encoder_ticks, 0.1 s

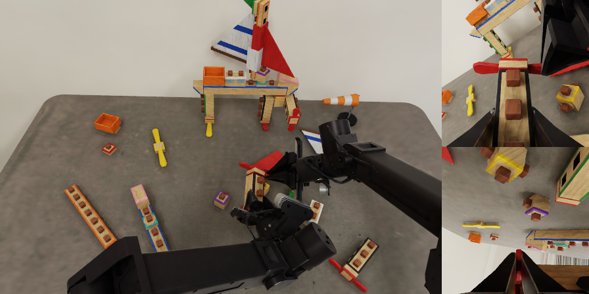R joints 10 107 79 -31 -45 114, 414 -108 126, 21 75 -62, -98 13 -17, 4. L joints -66 124 89 -14 -72 -12, 348 -71 141, 94 20 -27, 2 -82 -57, 31. Camera 6 11 716, 65 0 -76, 2 -100 1
2163,3268,2947,1694,1538,3345,4,1294,3461,3062,1887,1232,1909,31

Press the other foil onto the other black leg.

2161,3281,2960,1668,1523,3327,0,1289,3463,3067,1862,1228,1896,0
